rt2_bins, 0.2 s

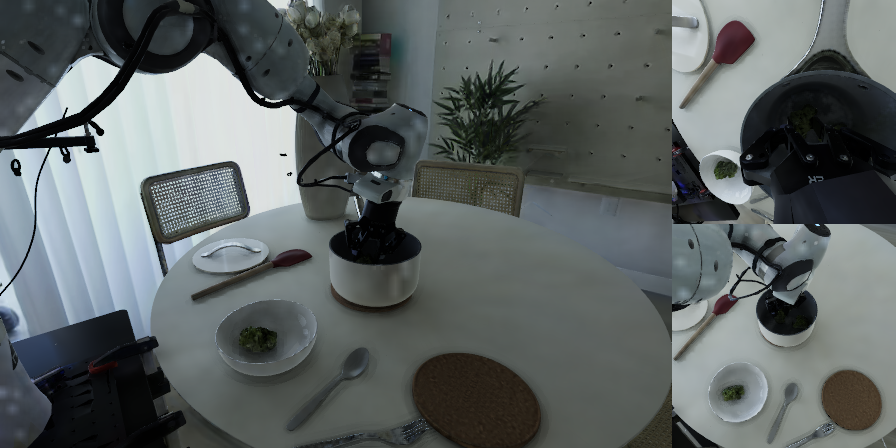R 670 33 67, -17 18 -97, 86 -46 -23, 41. Camera 173 -576 487, 52 76 -39, 82 -57 -1

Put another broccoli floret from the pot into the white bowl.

0 133 122 161 128 128 129 253
